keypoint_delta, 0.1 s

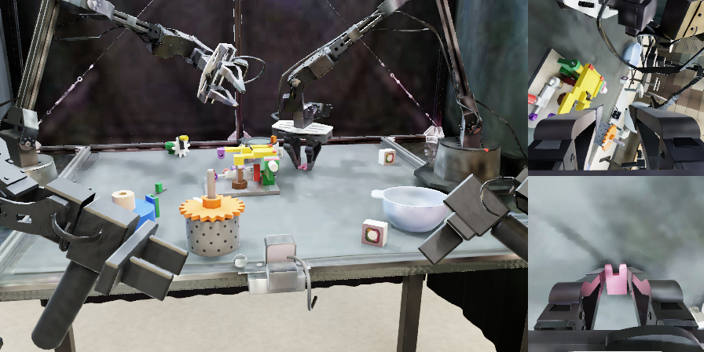R 99 351 1224, 12 98 17, -82 1 57, 23. L -61 177 1171, 61 47 -64, 41 -88 -24, 28. Camera 369, 0 30 95, 100 0 0

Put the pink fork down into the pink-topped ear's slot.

R500487504477500515516499489 L500500500502495499498503501
